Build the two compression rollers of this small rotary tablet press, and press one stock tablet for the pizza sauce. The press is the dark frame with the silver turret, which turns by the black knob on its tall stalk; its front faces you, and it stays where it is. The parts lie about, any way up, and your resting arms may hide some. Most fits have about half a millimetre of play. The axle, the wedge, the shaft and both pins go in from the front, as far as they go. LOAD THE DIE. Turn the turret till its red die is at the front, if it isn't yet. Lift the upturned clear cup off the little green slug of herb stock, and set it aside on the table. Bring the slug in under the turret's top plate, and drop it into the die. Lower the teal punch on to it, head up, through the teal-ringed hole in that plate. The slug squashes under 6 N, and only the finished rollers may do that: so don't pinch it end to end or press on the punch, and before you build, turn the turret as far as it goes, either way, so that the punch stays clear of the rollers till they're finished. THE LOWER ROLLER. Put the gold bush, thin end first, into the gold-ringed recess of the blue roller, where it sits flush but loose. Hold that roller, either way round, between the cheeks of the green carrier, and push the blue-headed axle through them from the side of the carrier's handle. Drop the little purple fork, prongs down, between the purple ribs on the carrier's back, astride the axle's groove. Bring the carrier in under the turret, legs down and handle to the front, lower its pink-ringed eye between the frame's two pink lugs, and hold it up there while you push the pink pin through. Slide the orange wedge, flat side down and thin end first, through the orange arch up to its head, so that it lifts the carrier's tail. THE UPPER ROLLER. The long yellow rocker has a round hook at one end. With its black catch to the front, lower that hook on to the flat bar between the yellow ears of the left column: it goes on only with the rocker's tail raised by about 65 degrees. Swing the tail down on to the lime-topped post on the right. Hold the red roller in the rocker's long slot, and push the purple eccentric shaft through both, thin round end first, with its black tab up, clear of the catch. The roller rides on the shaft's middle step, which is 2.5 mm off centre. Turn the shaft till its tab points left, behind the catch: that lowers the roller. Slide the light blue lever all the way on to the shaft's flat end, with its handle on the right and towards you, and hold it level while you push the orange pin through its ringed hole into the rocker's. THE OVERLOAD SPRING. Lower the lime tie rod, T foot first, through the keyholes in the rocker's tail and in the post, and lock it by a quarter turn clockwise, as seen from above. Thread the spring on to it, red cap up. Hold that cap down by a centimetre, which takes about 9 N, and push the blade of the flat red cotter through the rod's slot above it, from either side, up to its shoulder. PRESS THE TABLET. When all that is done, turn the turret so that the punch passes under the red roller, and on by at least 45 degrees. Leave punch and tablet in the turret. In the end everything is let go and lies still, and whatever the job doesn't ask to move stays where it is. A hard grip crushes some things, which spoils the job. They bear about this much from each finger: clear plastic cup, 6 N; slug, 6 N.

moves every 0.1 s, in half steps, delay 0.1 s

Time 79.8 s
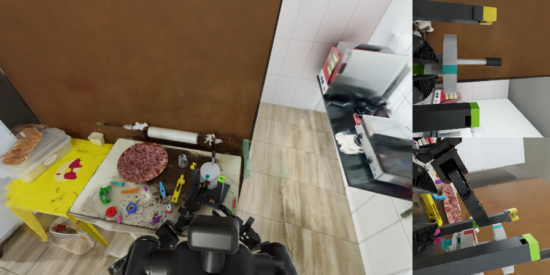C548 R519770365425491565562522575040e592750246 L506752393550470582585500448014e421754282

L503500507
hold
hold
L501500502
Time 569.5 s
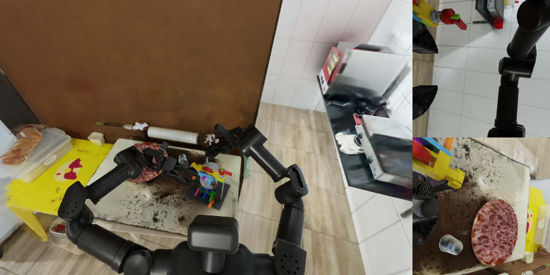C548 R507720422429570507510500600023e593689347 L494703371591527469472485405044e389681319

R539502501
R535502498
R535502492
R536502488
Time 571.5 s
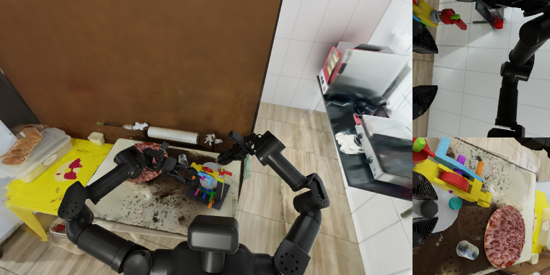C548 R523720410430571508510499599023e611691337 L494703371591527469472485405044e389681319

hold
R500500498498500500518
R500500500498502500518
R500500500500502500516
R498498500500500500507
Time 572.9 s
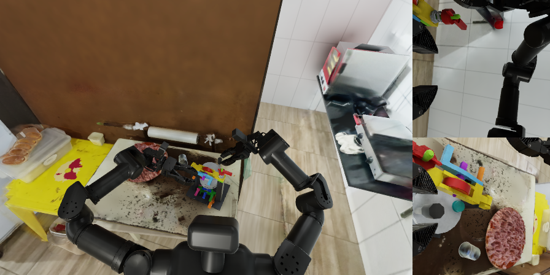C548 R528715409430571506510501599039e613688336 L494703371591527469472485405044e389681319

R512486503
hold
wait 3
L482494508e499498498
L437480524e494498490
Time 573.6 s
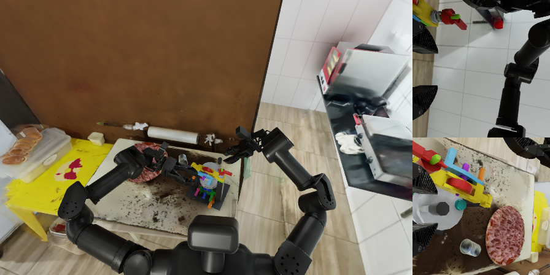C548 R531713409430571507511500599039e614687335 L494703371591527468472485405044e389681319

L401472539e491498484
L414474536e491498484
L459488519e496498493
L490496506
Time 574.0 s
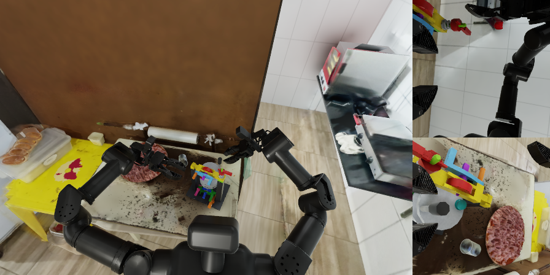C548 R531713409430571507511500599039e614687335 L479699376591527469472485405044e388680317

hold
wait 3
R527496488
R553490475
R557488474
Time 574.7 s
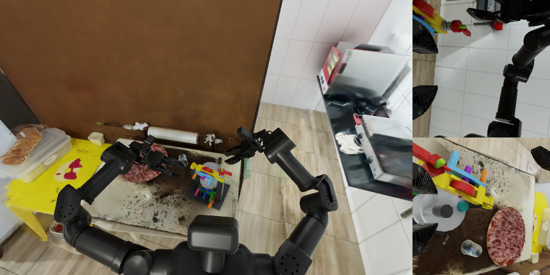C548 R535712407430571507511501599039e617686333 L478698376591527469472485405044e387680317

R554490471
R556490472
R553490475
R530494484
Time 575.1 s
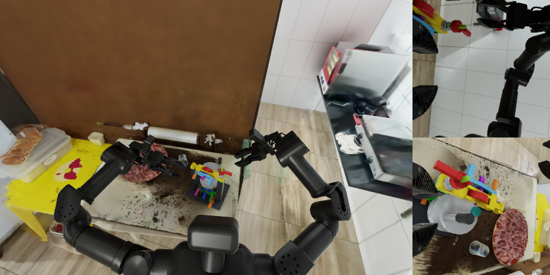C548 R547710402430571508511500599039e624686325 L478698376591527469472485405044e387680317

R524496487
R524496485
R525496487
R519496490
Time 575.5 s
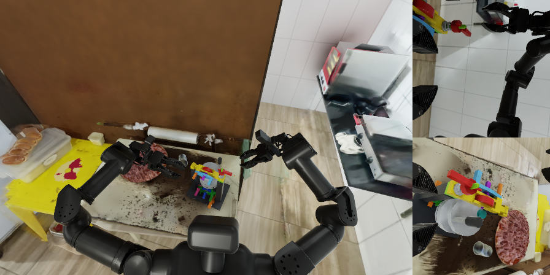C548 R552708399430571508511500599039e627685321 L478698376591527469472485405044e387680317

R516498491
R514498493
R512498493
R512498493
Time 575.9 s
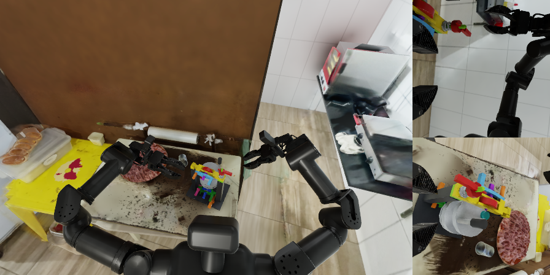C548 R556708397430571508511500599039e629685319 L478698376591527469472485405044e387680317

R512498493
R508498494
hold
hold
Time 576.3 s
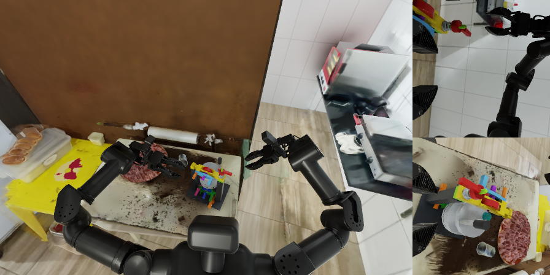C548 R558707396430571508511500599039e630685317 L478698376591527469472485405044e387680317

hold
hold
hold
hold
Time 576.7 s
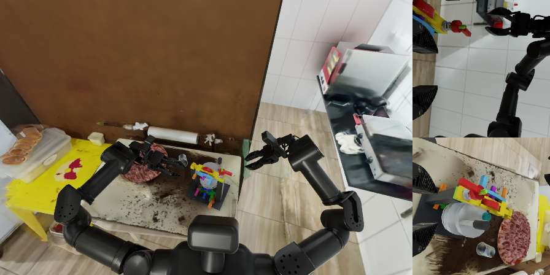C548 R558707396430571508511500599039e630685317 L478698376591527469472485405044e387680317

hold
hold
hold
hold
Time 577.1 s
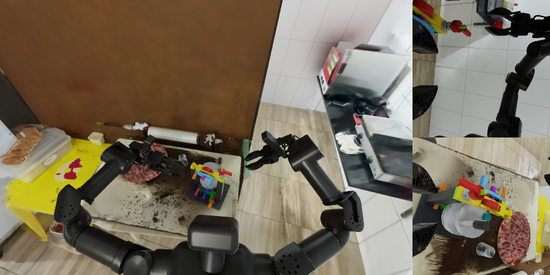C548 R558707396430571507511500599039e630685317 L478698376591527469472485405044e387680317

hold
hold
hold
hold
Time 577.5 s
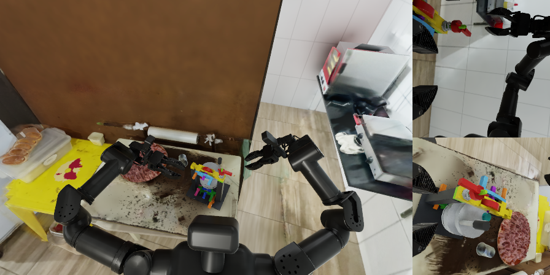C548 R558707396430571507511500599039e630685317 L478698376591527469472485405044e387680317

done
